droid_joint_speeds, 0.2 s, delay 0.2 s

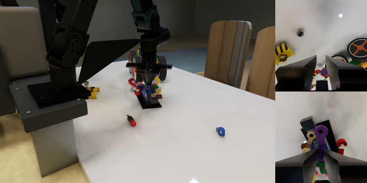R joints 11 116 56 -17 -7 -33, 349 -164 113, 17 18 -97, -69 72 1, 9. L joints 10 64 29 -28 5 68, 248 277 224, 42 0 -91, 79 48 37, 18. Camera -146 -737 383, 56 74 -37, 79 -61 0

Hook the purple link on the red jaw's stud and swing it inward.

[0.18, -0.08, -0.14, 0.07, 0.01, 0.05, 1.00, 0.00, 0.00, 0.00, 0.00, 0.00, 0.00, 0.80]
